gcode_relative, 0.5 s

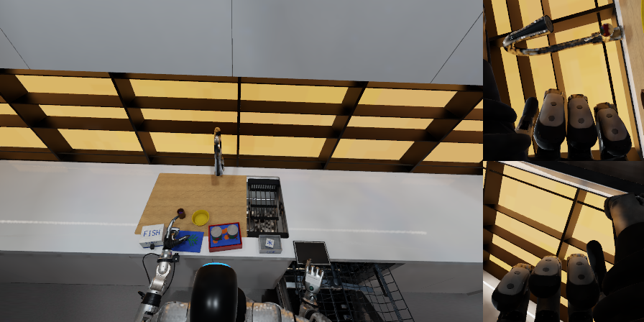R 212 -377 35, 82 -28 -50, -50 8 -86, 31, tips -6 -73 142, -5 -119 144, 3 -82 91, 19 -84 92, 32 -91 85. L 321 194 150, 53 -81 23, 81 57 15, 82, tips -13 51 139, -15 155 138, 6 89 85, 19 95 84, 32 100 78. Camera -66 -42 963, 71 -1 -71, 1 -100 3

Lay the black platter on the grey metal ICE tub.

T1 G91 G1 X-7.8 Y2.2 Z-18.4 A1.1 B-6.3 C0.9 S29.0
